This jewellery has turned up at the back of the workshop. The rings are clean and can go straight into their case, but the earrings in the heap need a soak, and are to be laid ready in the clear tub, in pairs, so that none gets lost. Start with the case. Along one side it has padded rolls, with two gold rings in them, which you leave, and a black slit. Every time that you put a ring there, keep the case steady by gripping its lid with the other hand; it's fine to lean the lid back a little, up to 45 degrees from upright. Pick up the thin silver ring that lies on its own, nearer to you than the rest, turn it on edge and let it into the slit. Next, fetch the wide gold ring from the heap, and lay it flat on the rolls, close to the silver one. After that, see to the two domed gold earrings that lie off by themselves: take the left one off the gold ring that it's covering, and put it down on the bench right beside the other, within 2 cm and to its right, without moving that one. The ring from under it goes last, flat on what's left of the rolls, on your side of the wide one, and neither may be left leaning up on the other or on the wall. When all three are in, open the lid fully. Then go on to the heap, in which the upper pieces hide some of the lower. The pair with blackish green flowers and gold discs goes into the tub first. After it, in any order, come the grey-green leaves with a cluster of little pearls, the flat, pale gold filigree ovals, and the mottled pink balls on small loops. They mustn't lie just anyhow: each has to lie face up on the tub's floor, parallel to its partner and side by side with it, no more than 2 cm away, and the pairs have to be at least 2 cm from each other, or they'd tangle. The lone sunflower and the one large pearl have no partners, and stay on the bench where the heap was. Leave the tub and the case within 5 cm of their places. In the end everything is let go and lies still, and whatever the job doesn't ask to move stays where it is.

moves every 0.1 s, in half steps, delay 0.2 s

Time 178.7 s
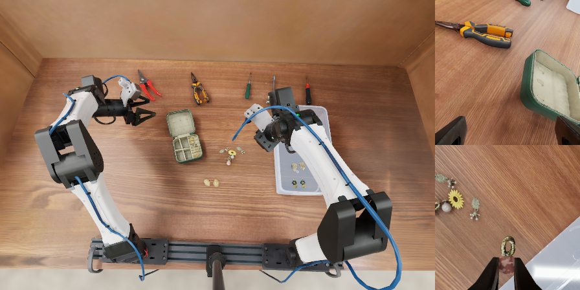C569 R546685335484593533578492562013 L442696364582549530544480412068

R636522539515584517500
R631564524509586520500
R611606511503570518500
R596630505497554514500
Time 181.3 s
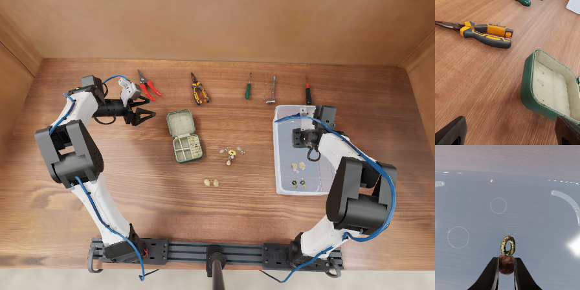C569 R577714344498590544600499505013 L442696364582549530544480412068

R500498502502500500514
R500498502502500500508
hold
hold
hold
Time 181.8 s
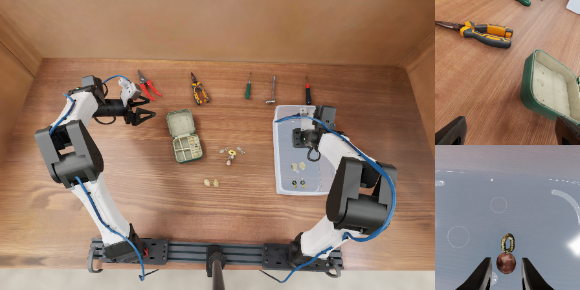C569 R577714344498590544600499505022 L442696364582549530544480412068

hold
hold
R500484500502500500500
R500468500506500500500
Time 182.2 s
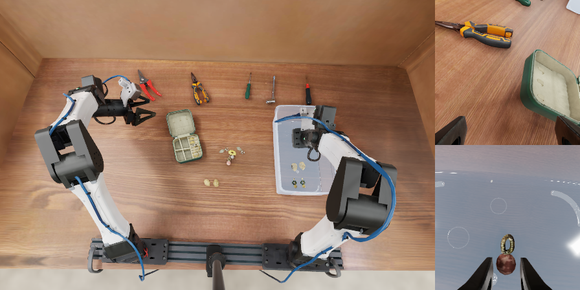C569 R577714345499590544600499505022 L442696364582549530544480412068

R500440500512500497500
R500412502518500497500
R482370497516502499500
R465346490508502502500
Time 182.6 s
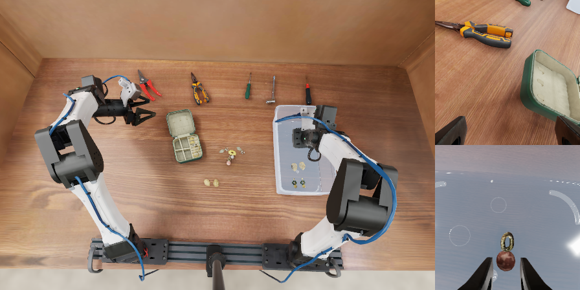C569 R577710344499589546600499505022 L442696364582549530544480412068

R429346489506504502500
R396348499512506501500
R369388480508510504500
R362420469504516504500
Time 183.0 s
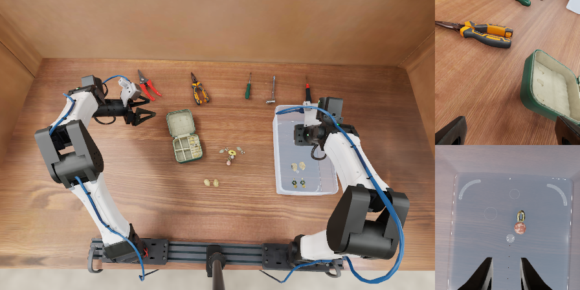C569 R568692338497591542600501505022 L442696364582549530544480412068

R364460461504520504500
R366482462506522504500
R374512458508522502500
R379540450508522502500
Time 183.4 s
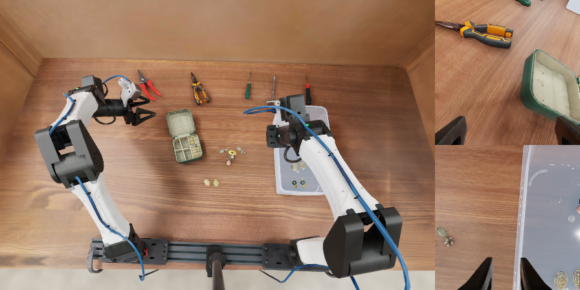C569 R540688331497592540600503503022 L442696364582549530544480412068

R385560448508522500500
R389570449508522500500
R412578456504522498500
R434576461504520498500
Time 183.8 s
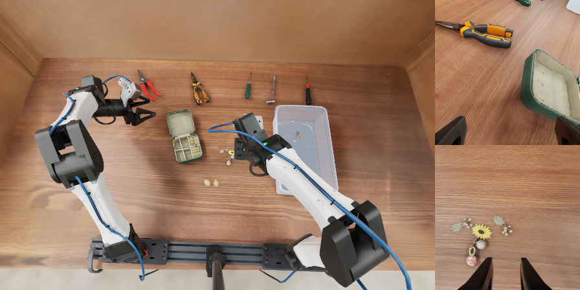C569 R520696324497590543600504499022 L442696364582549530544480412068

R465560478504518498500
R485548487502514496500
R500534494502510494500
R504526496500504494500
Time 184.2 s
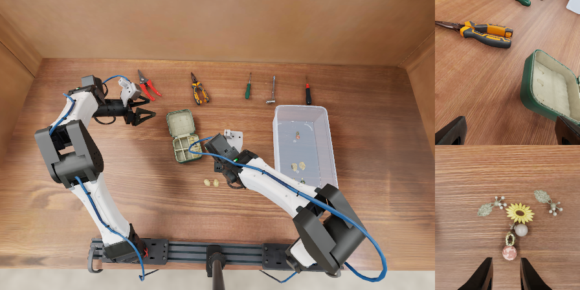C569 R511708319500590543599504491022 L442696364582549530544480412068

R502514496
R500508496
R500504496
R500504496
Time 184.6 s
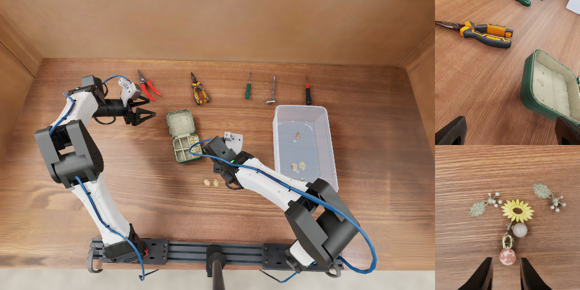C569 R511710319501590543599503489022 L442696364582549530544480412068

R500504496
R500504496
R500502496
hold
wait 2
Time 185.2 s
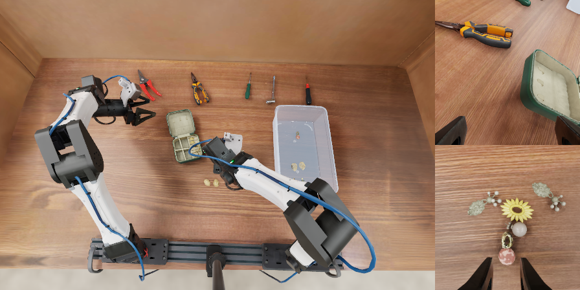C569 R511710319502590543599502490022 L442696364582549530544480412068

hold
hold
R498512500500500500504
R498520500498500498500
R498526498
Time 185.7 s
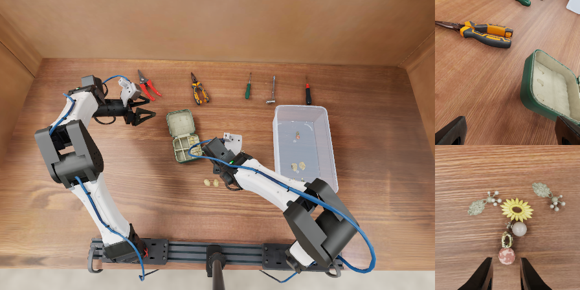C569 R511710319503590544599502490023 L442696364582549530544480412068

R498524500496500498500
R498518500
R498514502498500500500
R498510502
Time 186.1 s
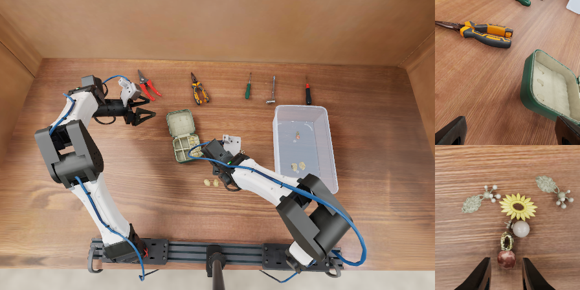C569 R511715318504591542599500490025 L442696364582549530544480412068

R498508502498502500500
R498506500
R498502502
hold
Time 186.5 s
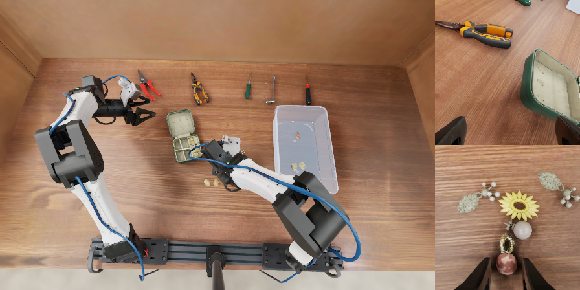C569 R511717318505591541599499489025 L442696364582549530544480412068

hold
hold
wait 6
R498498502500500502495
R498498500500498502495
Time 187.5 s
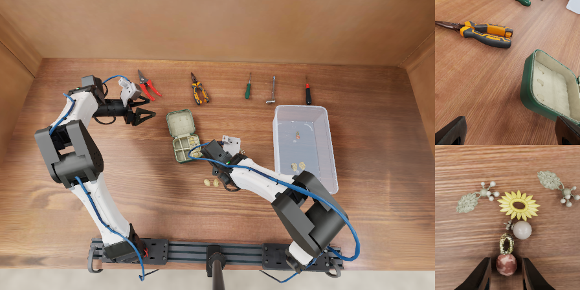C569 R511717319505591541599499489025 L442696364582549530544480412068

R498500500498498500494
R500498500498500500494
R500498500500500500494
R500498500500500500494
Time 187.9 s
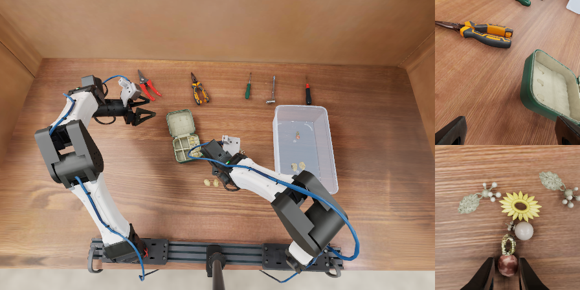C569 R511717319505591541599500489016 L442696364582549530544480412068

R502498500500500500494
R502500500500500500495
hold
hold
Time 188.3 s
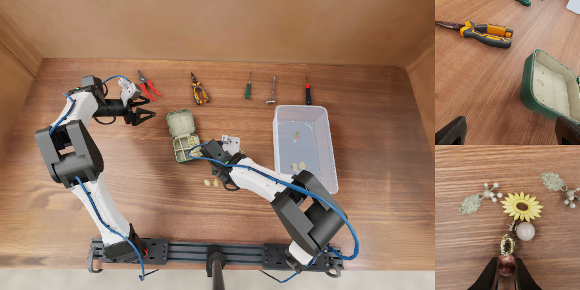C569 R511716319505591541599500489013 L442696364582549530544480412068

R500498498500498500507
hold
hold
hold
R500492498
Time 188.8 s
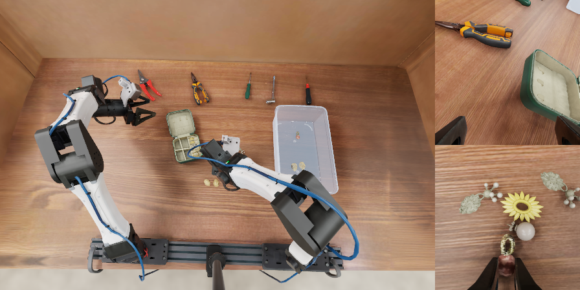C569 R511716319505591541599500489013 L442696364582549530544480412068

R498484496502498504500
R496470498504498506500
R496458500506500508500
R494444504510500510500
R492436506515500511500
R521406519510498510500
R551382530508498506500
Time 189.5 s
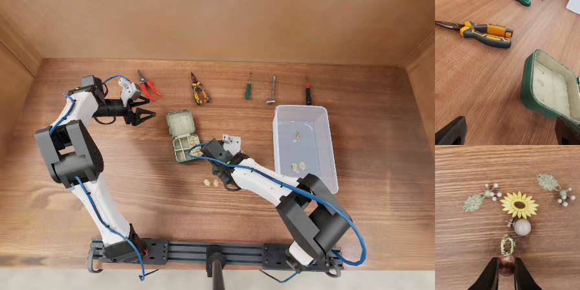C569 R511711318503591542599502490013 L442696364582549530544480412068

R575366550508496506500
R579358568512494507500
R593376570512490507500
R601392567510486506500
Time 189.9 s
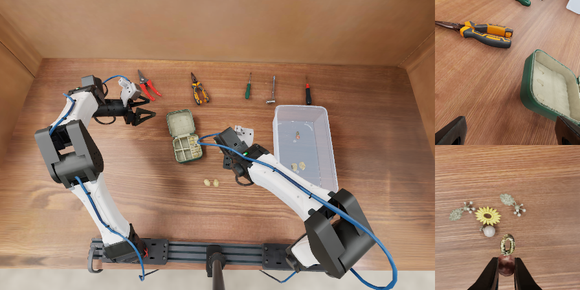C569 R524697322504591540599501487013 L442696364582549530544480412068

R611412565510482502500
R613422567512480501500
R617442564514478499500
R621458566516476495500
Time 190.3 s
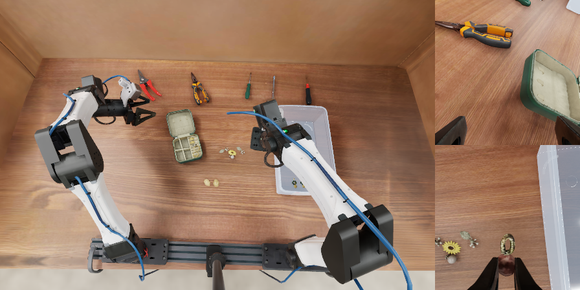C569 R545686332503591541599502487013 L442696364582549530544480412068

R611500563518476493500
R603536565518476491500
R562594537510478492500
R528644505498482494500
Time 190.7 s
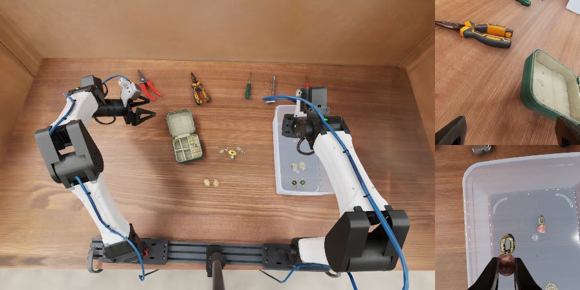C569 R567683344504585552600501491013 L442696364582549530544480412068

R502650490488484499500
R498632492484490501500
R500592496486494503500
R500566492488498503500
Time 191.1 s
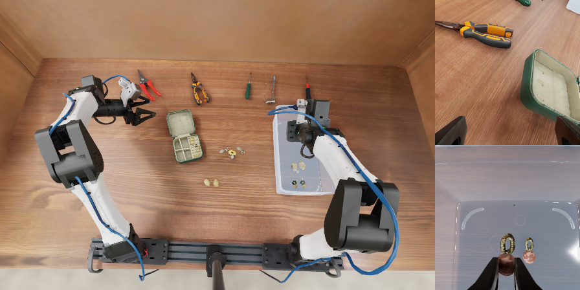C569 R570707346503587549600498498013 L442696364582549530544480412068

R502542490492498502500
R502530492494498502500
R502520494
R502514494
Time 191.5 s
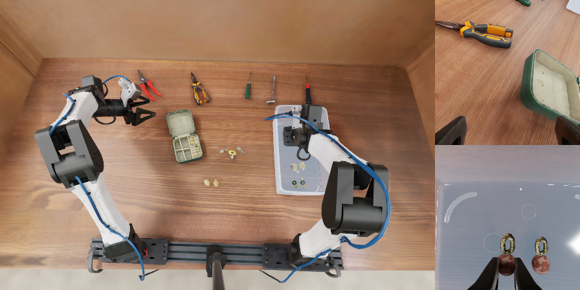C569 R570713345502589545600498499013 L442696364582549530544480412068

R502510496
R502508496
R502508496
R502508496
R502508496
R500508498
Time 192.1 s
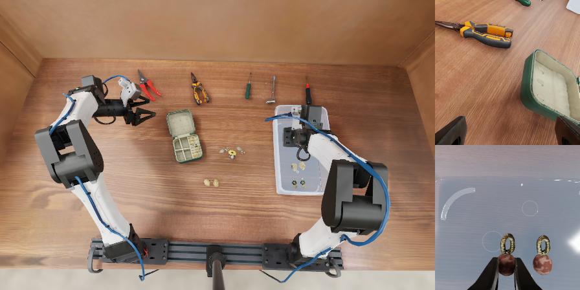C569 R570714345502590544600498500013 L442696364582549530544480412068

R500504498
R500502500
hold
hold
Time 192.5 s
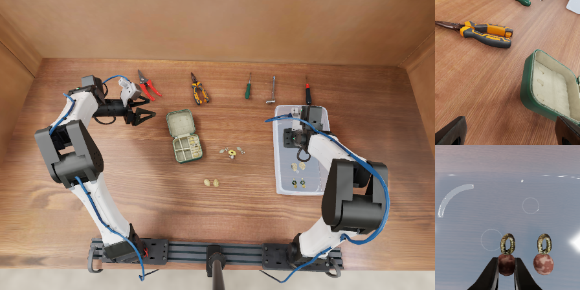C569 R570715345501590544600499500013 L442696364582549530544480412068

hold
hold
R500500500500500500514
R500500500500500500507
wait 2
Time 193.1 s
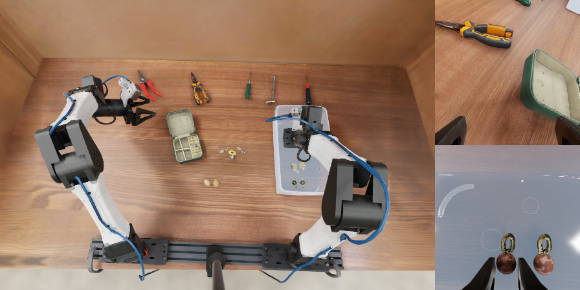C569 R570715345501590544600499500022 L442696364582549530544480412068

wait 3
R500484500504502500500
R500468502506502500500
R500438502512502499500
R500408502518500499500
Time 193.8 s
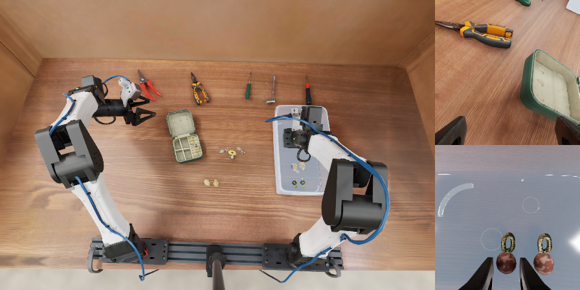C569 R570715344501590544600499500021 L442696364582549530544480412068

R486360505516488495500
R470332501508476490500
R445330513503434476500
R423334524504396466500
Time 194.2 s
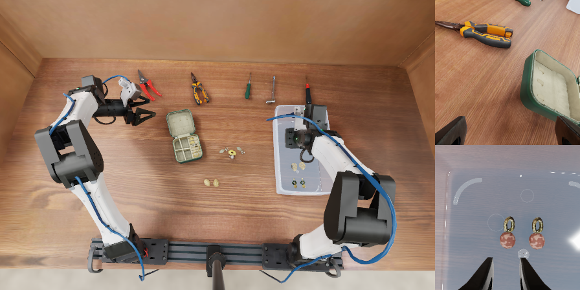C569 R569701339500592539600497507021 L442696364582549530544480412068

R397382513498368460504
R378422506496352458500
R358476499492354462500
R345514490490360464500
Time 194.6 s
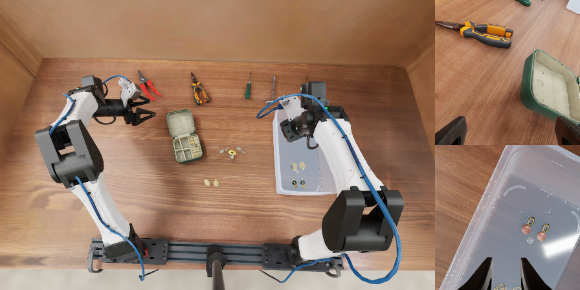C569 R556685339494595531581486557024 L442696364582549530544480412068

R345536482490370468500
R349540477493376470500
R355544479495380472500
R359548481495380474500
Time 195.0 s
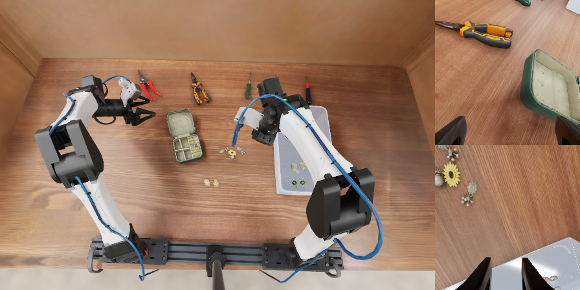C569 R530693335491598515522487597024 L442696364582549530544480412068

R381554486495394478500
R401556491497406482500
R440546499499436488500
R464534504502460492500
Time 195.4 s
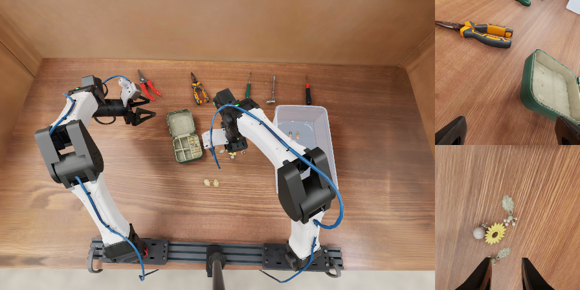C569 R509705330496600504465495594024 L442696364582549530544480412068

R481516511506480496500
R487508515506490498500
R489498511506494498500
R488496507504494498500
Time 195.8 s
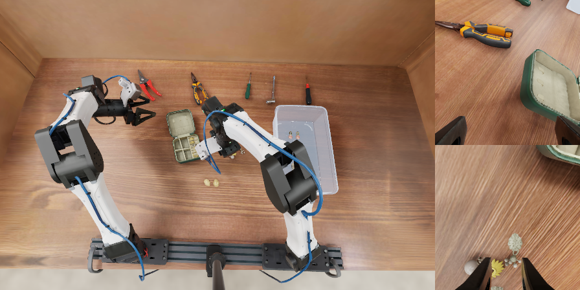C569 R506712330498600501451498587024 L442696364582549530544480412068

R488492507506496498500
R488492507506496498500
R488492507506496498500
R488492507504496498500
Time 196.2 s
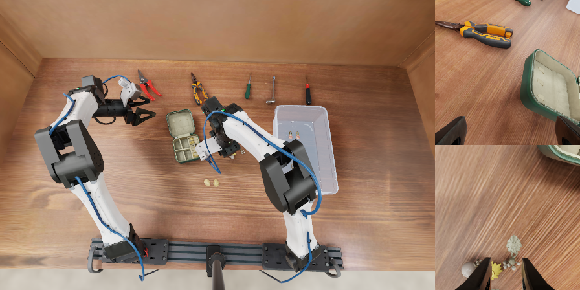C569 R506712330498600501451498587024 L442696364582549530544480412068

R488492507
R492494504
R498494502
hold
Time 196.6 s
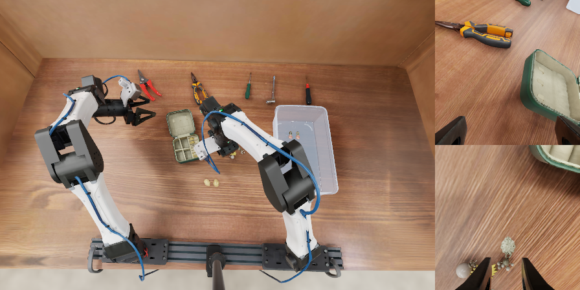C569 R505712331498600503450497586024 L442696364582549530544480412068

hold
hold
hold
hold
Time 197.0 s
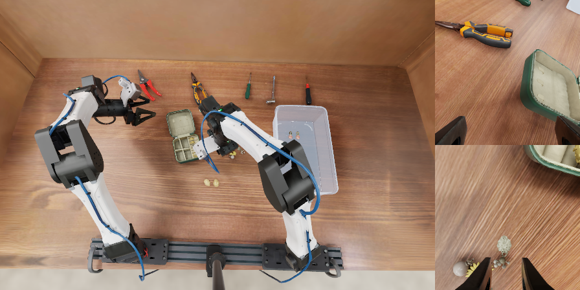C569 R505711331499600503449496586024 L442696364582549530544480412068

R500510500
R500520500498500498500
R502528496
R502530498496500498500
R500524498
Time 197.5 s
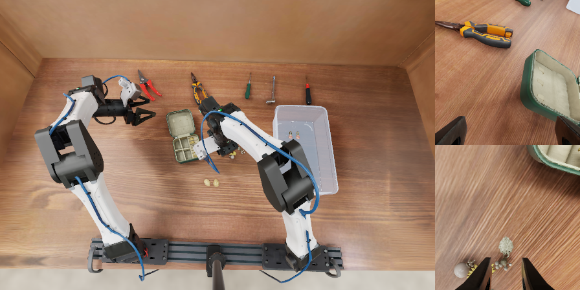C569 R505713331500600502449498586024 L442696364582549530544480412068

R500524498496500498500
R502520498
R500518500
R500508500
